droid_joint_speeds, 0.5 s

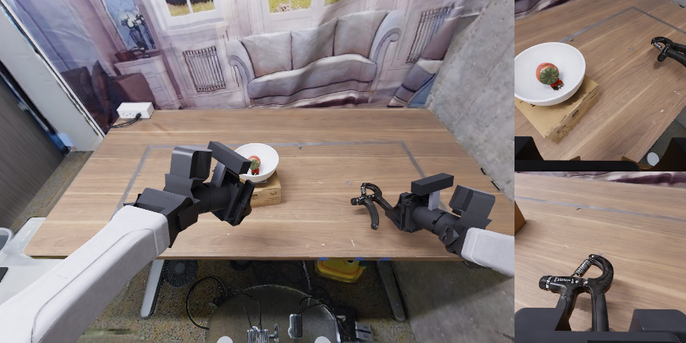R joints -24 92 41 14 -37 -22, 384 -324 64, 83 29 -48, 31 -95 -3, 17. L joints -17 79 59 -19 21 14, 343 92 168, 58 -56 -59, -67 -74 3, 47. Camera 9 45 645, 69 1 -73, 0 -100 -2

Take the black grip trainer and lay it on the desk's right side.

[-0.22, 0.28, 0.21, 0.02, -0.08, -0.06, 1.00, 0.10, -0.14, -0.05, -0.08, -0.20, -0.14, 0.38]
